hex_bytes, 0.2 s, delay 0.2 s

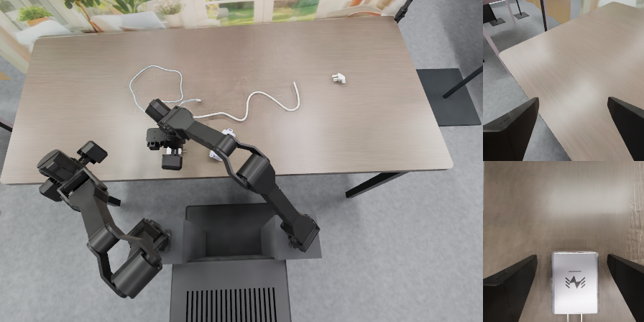R -245 813 333, -39 92 0, -3 -1 100, 69. L -515 714 246, -67 54 51, 60 0 80, 68. Camera 837, 1 94 34, 100 -1 0

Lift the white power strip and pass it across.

6E98705BA77C8B0B0434D6E3A256A165481690A1DB
